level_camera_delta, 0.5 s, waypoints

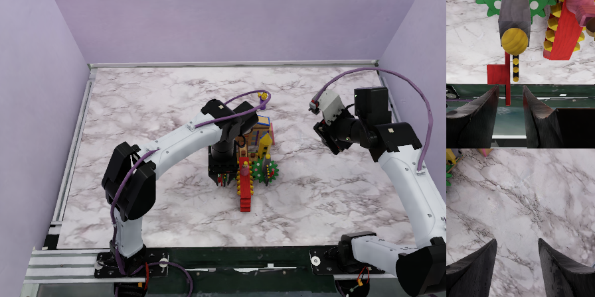R 294 736 465, -31 74 60, 68 -27 68, 46. L 1 824 370, 0 100 -1, 100 0 2, 25. Camera 944, 0 87 50, 100 0 0

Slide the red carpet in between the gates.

R495503496500498498456 L491442510505498495501
